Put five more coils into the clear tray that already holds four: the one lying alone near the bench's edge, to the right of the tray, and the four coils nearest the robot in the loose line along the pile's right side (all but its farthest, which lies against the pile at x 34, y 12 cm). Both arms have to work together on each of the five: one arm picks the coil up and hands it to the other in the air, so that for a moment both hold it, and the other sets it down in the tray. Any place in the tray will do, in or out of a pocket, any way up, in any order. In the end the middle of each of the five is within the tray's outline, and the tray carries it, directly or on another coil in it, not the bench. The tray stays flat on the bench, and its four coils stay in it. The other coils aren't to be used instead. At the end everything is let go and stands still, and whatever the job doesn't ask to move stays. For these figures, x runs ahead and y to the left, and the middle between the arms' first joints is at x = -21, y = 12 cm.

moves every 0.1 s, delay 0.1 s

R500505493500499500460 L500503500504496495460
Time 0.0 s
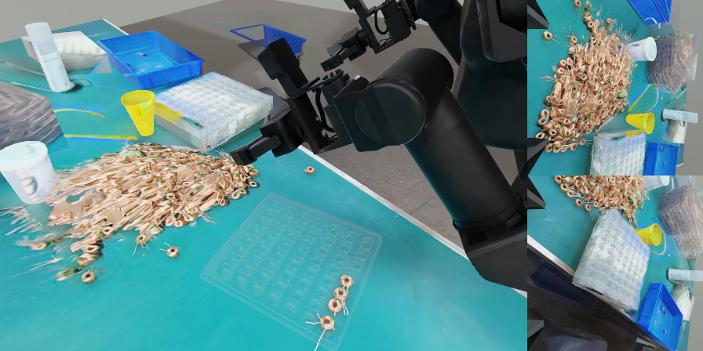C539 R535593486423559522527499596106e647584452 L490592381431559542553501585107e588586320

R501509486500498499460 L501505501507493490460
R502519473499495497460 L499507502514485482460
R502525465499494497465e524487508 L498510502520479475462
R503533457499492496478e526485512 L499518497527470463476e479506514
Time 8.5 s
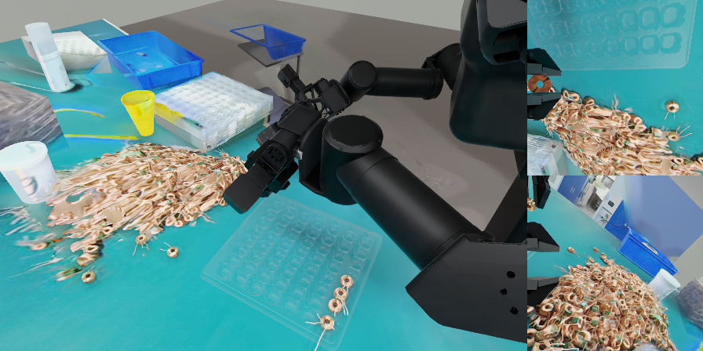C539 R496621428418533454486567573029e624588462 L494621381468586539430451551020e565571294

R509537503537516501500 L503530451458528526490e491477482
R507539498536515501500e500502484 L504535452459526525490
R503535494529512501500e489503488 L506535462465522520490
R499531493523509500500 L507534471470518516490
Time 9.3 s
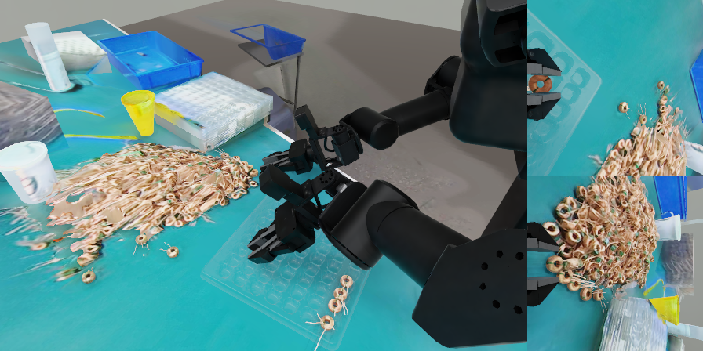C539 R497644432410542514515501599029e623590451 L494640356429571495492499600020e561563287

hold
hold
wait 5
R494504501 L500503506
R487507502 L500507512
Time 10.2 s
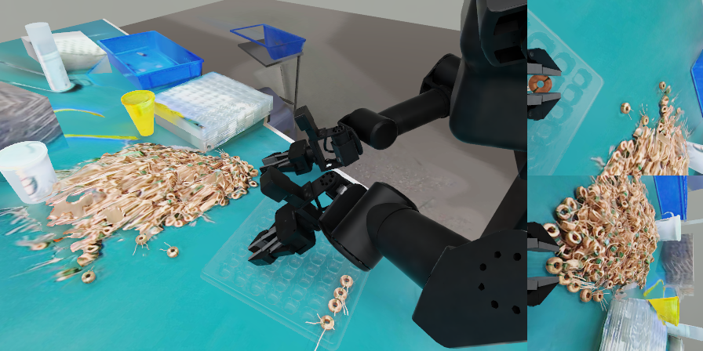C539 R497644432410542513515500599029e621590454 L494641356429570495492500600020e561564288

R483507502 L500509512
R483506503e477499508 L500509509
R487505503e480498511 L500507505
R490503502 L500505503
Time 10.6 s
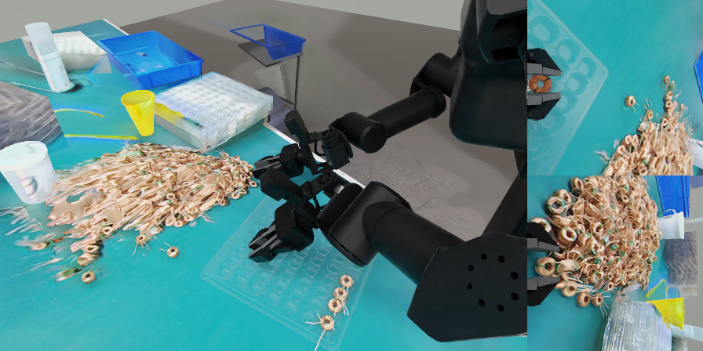C539 R491647433411543514516501599029e615590454 L494644360429570495492500600020e562568292

R495502500 L499502501
R498500499
hold
hold
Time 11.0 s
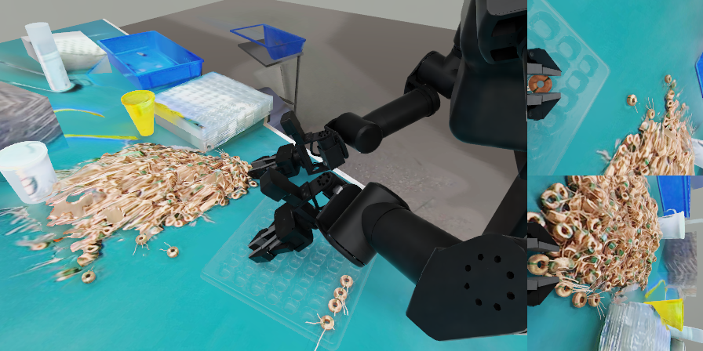C539 R489648433410542514515500599029e612589455 L494645361429570495492500600020e562569292

hold
R500500499500500500480 L500500500500500499514
R500500499500500500480 L500500500500500499513
R500500499500500500487 L500499500500500500510
R500500500500500500490e497499506
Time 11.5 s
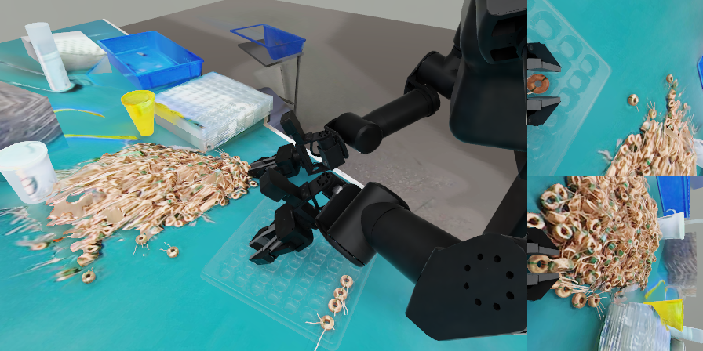C539 R489647433410542514515500599020e612589455 L494645361430571495492500600030e562569292

R500500500500500500490e497499506
R500499501501500500490
R500500500
hold
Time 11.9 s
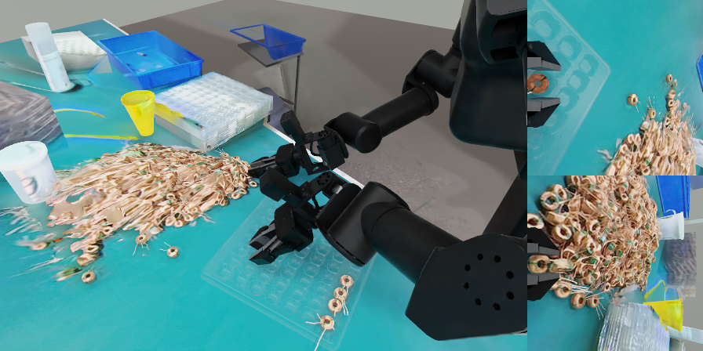C539 R489647433410542514515500599020e611589456 L494645361430571495492500600032e562569292

hold
hold
hold
hold
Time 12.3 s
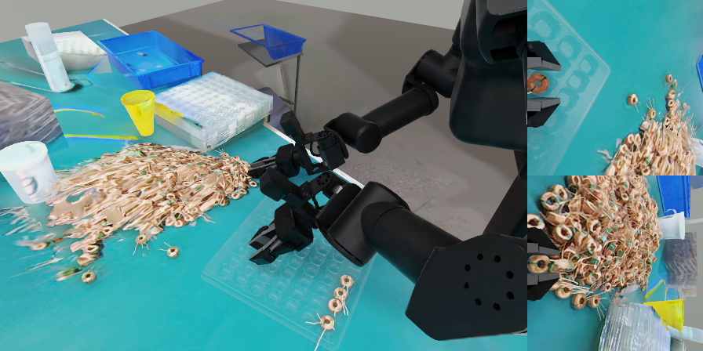C539 R489647433411542514515500599020e611589456 L494645361430571495492500600032e562569292

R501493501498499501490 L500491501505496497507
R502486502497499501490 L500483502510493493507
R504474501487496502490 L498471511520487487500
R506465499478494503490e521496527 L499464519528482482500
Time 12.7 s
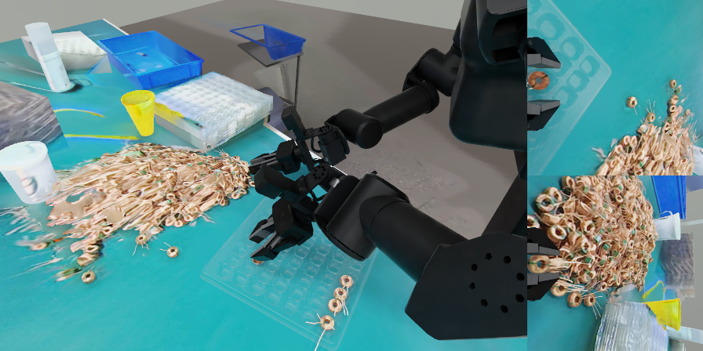C539 R489643433410542509513506599020e614589459 L495641362437578498483489598038e562567291

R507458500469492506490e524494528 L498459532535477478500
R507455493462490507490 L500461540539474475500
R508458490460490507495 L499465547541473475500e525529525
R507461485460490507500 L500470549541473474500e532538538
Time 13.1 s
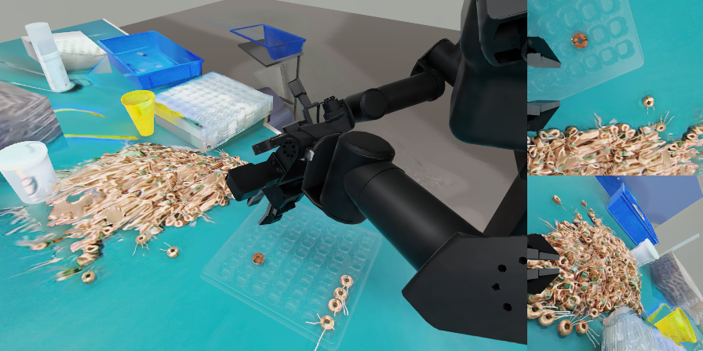C539 R492626429408532477498554584009e622587468 L496626376464590526443457570038e563568292

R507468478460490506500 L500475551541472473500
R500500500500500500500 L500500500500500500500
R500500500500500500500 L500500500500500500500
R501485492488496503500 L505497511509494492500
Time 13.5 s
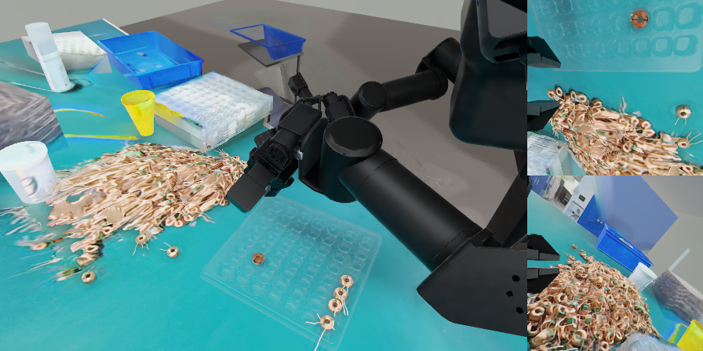C539 R494618425409518462489577562008e624587469 L497621387475585547421454541038e571577301

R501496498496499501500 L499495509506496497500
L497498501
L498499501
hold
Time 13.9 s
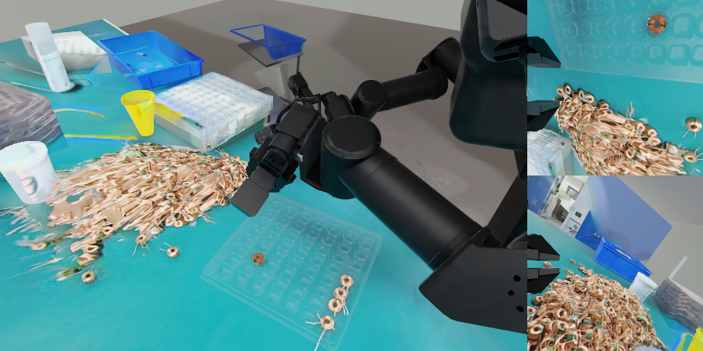C539 R494615424410513459486581556008e624586469 L498620389477583551418455535038e572579303

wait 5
R501510504509497499523
R502519508518495499523
R504535514535490497516
R506547515548485496500
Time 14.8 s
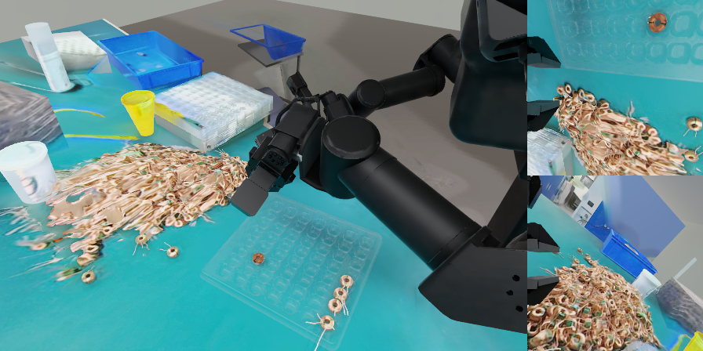C539 R495622426413523457483568571029e622585473 L497620389477582552418455535038e572579303

R504546514549484497500
R503544508546485497500
R502531502531490498500e482498503
R500518499518494499500e489501497
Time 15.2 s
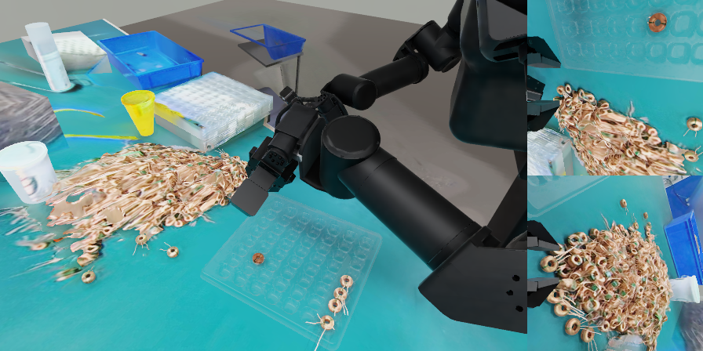C539 R497641431422553467467511594031e614581482 L497620389477582552418455535038e572579303

R500509498508497499500
R500502499
hold
hold
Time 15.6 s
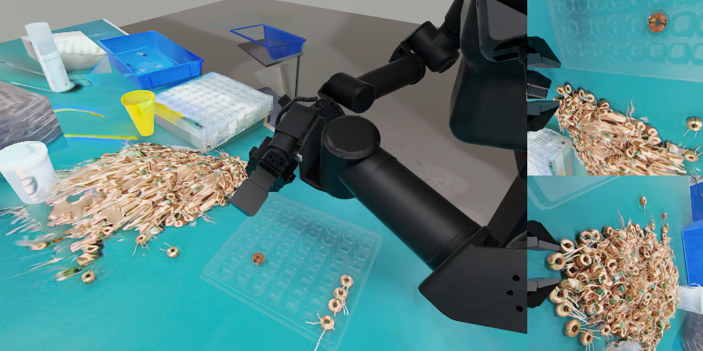C539 R497644431423557470464500593031e611582481 L497620389477582552418455535038e572579303

hold
R494504495
R487506490
R486506490
R488507495
R491506497
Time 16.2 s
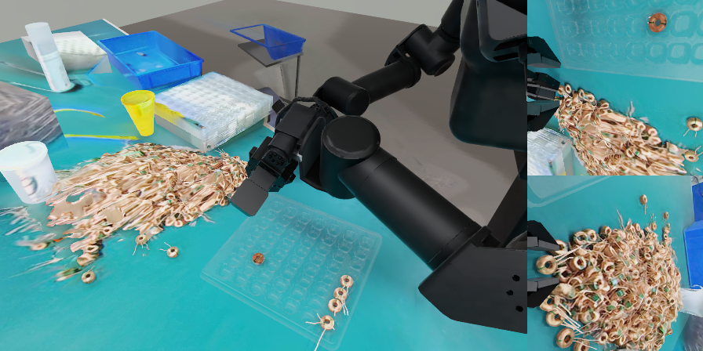C539 R493647428424557470464500593031e608583478 L497620389477582552418455535038e572579303

R493504497
R496501498
hold
hold
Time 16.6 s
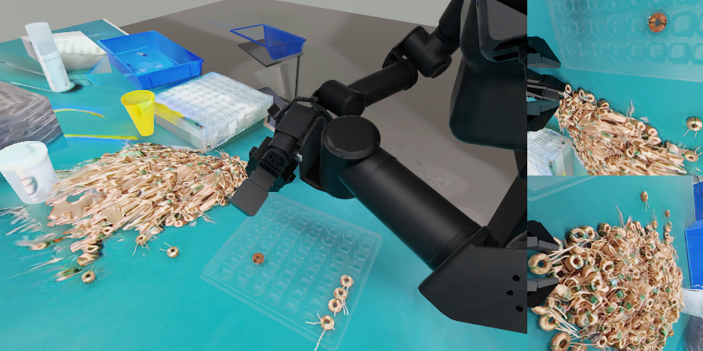C539 R490648427424557470464500593031e605583476 L497620389477582552418455535038e572579303

hold
R499500499500500500478
R498500499500500500478
R499500499500500500485
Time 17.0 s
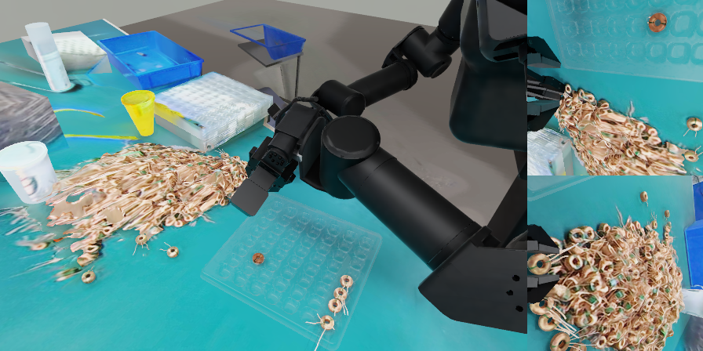C539 R490648427424557470464500593022e605583476 L497620389477582552418455535038e572579303

R499500500500500500490
R500500500500500500490
R500500500500500500490
R502494502498500499490 L500498503502499499500
R505488504495500499490 L500497505503498498500
R507476507486501499490 L499495508506495496500
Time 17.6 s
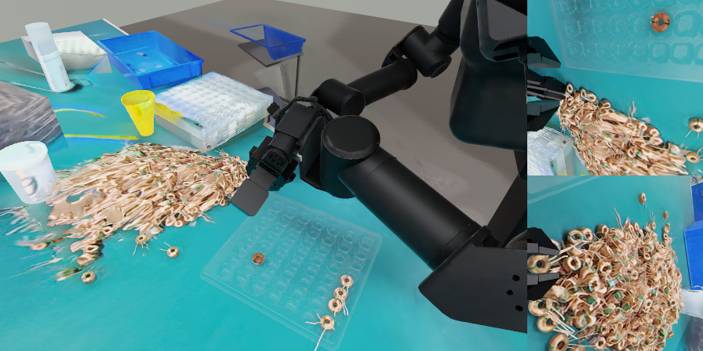C539 R490646427424557468463503593020e606583477 L498619390477582553417455533038e573579304

R510468506478502498490 L499494512509494494500
R507460505469502497490 L498493515511492493500
R505456500461502496490 L497493516512491492500
R502457497460503497490 L498493518513491492500
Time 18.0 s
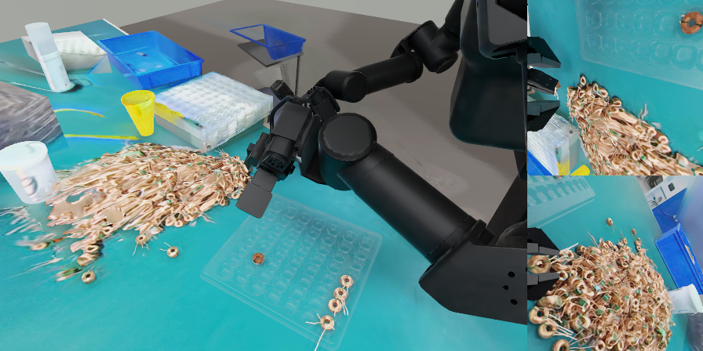C539 R494632427427544449465540585020e612582481 L497617396479576562411460519038e575582309

R502461491460503497490 L498494517513491492500
R501467482460503496490e507512474 L499496517512491492500
R501471477460502495490e504513468 L499496518512491492500
R501481474464502495490 L500497516511492493500
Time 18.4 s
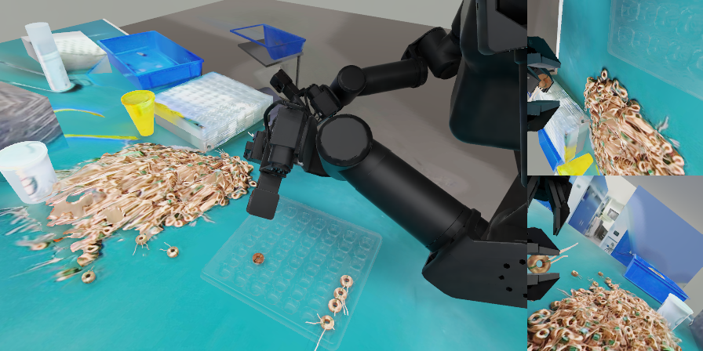C539 R495615421427512433471583547020e615584475 L497614403478565572405469500038e579586317

R501492476471502496490 L499498513509493494500e501502505
R501499481481501497490 L500500508506496495500e495499495
R501503488489501498490 L501501505502499498500
R501501495495500500490 L501501502
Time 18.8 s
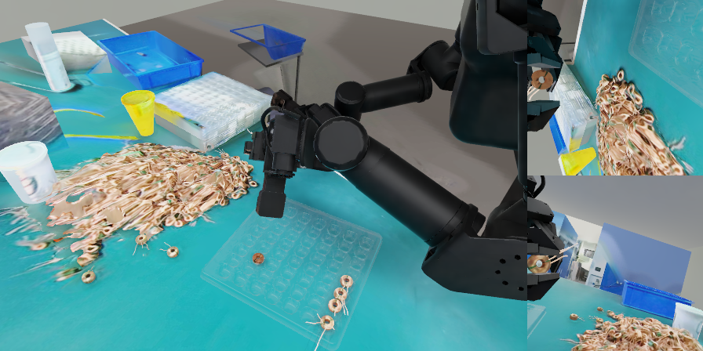C539 R495611412425491434476596514020e615588465 L496613408477558578403476489038e580587321

Re499499504
Re499499505
hold
hold
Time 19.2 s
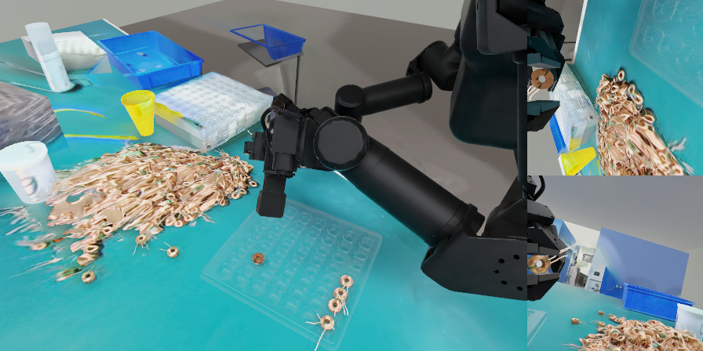C539 R495611411425489434476596511020e614588465 L496613408477558578403477488038e580587321

hold
L503502501
L506504501
L505503501
L502501501e496498494
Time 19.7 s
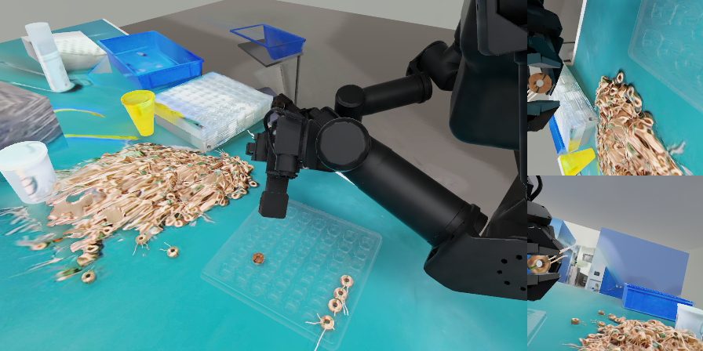C539 R495611411425489434476596511020e614588465 L497615409477558578403477488038e581587320

Le495498494
hold
hold
hold
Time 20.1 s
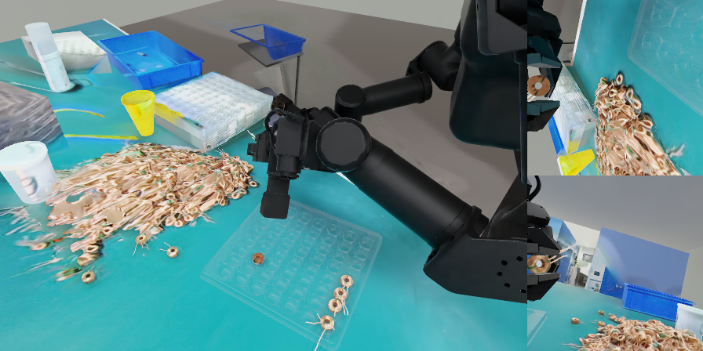C539 R495611411425489434476596511020e614588465 L498615409477558578403477488038e580586319

hold
L499499500500500500471
L498498500500500500471
L499499500500500500481
L500499500500500500490e496499495
